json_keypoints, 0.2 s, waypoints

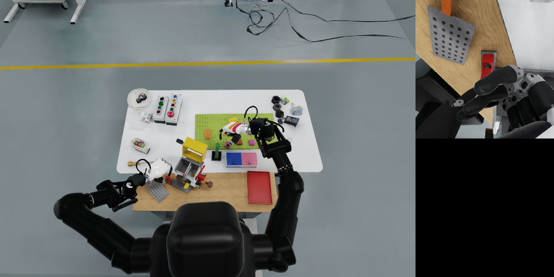R 495 -110 204, -50 57 -65, 75 66 1, 40, tips -71 107 181, -80 174 201, -69 120 145, -87 120 134, -108 124 126. L 344 184 86, -26 -35 -90, 90 -43 -9, 15, tips -1 145 169, 5 186 182, 17 143 132, 32 153 122, 53 161 116. Camera 17 -17 1193, 45 -1 -89, -1 -100 0
{"right": {"points": [554.4, -178.8, 281.8, 472.3, -129.5, 203.6, 517.1, -90.3, 204.0], "thumb": [-71.4, 106.9, 181.4], "index": [-80.2, 174.3, 200.7], "middle": [-69.1, 119.9, 144.6], "ring": [-87.2, 119.6, 134.3], "little": [-107.9, 124.0, 126.4]}, "left": {"points": [374.7, 225.8, 194.2, 359.7, 176.5, 84.4, 328.1, 191.5, 87.7], "thumb": [-0.7, 145.0, 169.0], "index": [5.2, 186.3, 182.4], "middle": [16.6, 143.5, 131.7], "ring": [32.3, 152.7, 122.2], "little": [53.1, 161.1, 115.9]}}

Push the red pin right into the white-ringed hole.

{"right": {"points": [554.4, -178.7, 282.1, 473.2, -128.6, 203.8, 516.4, -90.8, 204.3], "thumb": [-71.4, 106.6, 181.4], "index": [-80.1, 174.7, 200.7]}, "left": {"points": [376.0, 229.6, 221.7, 356.3, 179.9, 113.5, 333.9, 189.7, 115.9]}}
